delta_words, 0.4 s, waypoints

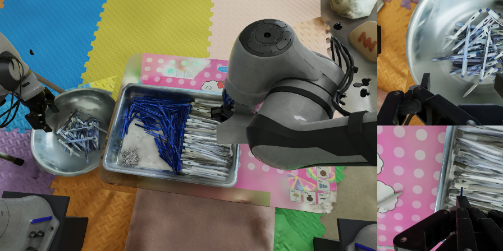R 92 602 235, -1 100 3, -100 -1 2, 1. L -522 768 320, 6 95 -32, -10 32 94, 89. Camera 984, -4 93 36, 100 5 0

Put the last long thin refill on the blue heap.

R left 146 down 14 near 9 tipnear 1 ccw 4 tipright 1 close 1 L left 5 up 4 near 3 tipnear 1 cw 1
